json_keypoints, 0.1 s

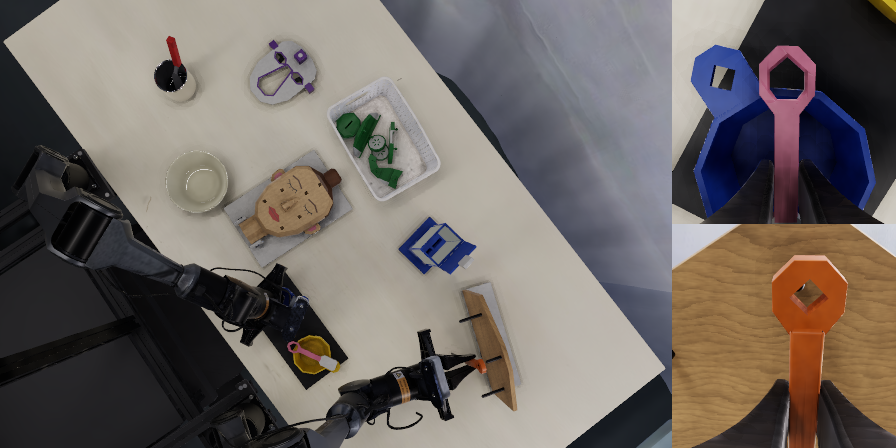R 422 -448 133, 89 -36 -27, -37 -93 1, 12. L 185 -150 39, 11 -20 -97, -88 -48 0, 9. Camera 348 -131 1175, 3 3 -100, 80 -60 0
{"right": {"points": [314.3, -405.6, 166.0, 427.3, -433.8, 133.0, 415.8, -463.1, 133.5]}, "left": {"points": [172.1, -125.9, 156.1, 172.4, -157.4, 39.4, 198.3, -143.3, 39.4]}}

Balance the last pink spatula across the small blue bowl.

{"right": {"points": [317.6, -405.6, 166.2, 428.8, -437.3, 132.6, 421.7, -456.0, 132.8]}, "left": {"points": [172.2, -126.0, 156.1, 176.6, -155.2, 39.4, 194.2, -145.6, 39.4]}}
